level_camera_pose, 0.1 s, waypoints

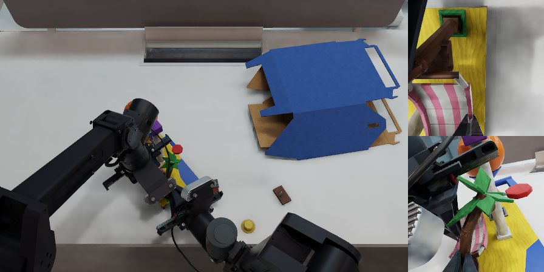R -79 776 357, -62 1 78, 75 31 59, 7. L -145 795 402, 4 99 15, -79 12 -60, 3. Camera 867, -1 85 53, 100 1 0
R480694339438501578575531559007 L464699350504599515421512440003

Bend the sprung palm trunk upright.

R480694339438502579575531558006 L464700351500598518421511440000
